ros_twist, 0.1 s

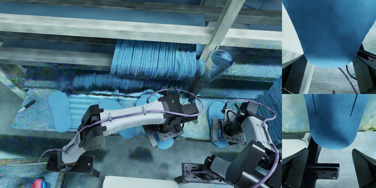R 147 -391 46, 11 2 -99, -6 -100 -3, 86. L 101 -103 142, -1 2 -100, 47 -88 -2, 87. Camera -93 1 858, 50 1 -87, 7 -100 3

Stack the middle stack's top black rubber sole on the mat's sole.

right_twist: {linear: {x: 0.022, y: -0.012, z: 0.012}, angular: {x: -0.06, y: -0.09, z: 0.00}}
right_gripper: {position: 0.087}
left_twist: {linear: {x: 0.000, y: 0.000, z: 0.000}, angular: {x: 0.01, y: 0.01, z: 0.06}}
left_gripper: {position: 0.087}
